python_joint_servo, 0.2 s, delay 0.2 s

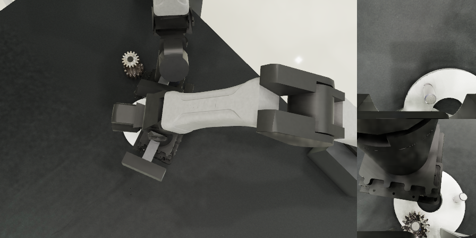R joints 50 116 32 35 12 12, 244 -81 26, 57 36 -74, 54 -84 2, 74. L joints -49 146 104 -45 -9 -73, 288 -25 15, 15 8 -99, 40 -92 -1, 42. Camera 362 95 846, -13 -14 -98, -73 68 0
right.servo_j([0.871, 2.023, 0.558, 0.610, 0.209, 0.210])
right.gripper.move(0.074)
left.servo_j([-0.855, 2.552, 1.808, -0.790, -0.165, -1.271])
left.gripper.move(0.042)

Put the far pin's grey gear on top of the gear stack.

right.servo_j([0.870, 2.039, 0.573, 0.650, 0.222, 0.221])
left.gripper.move(0.031)
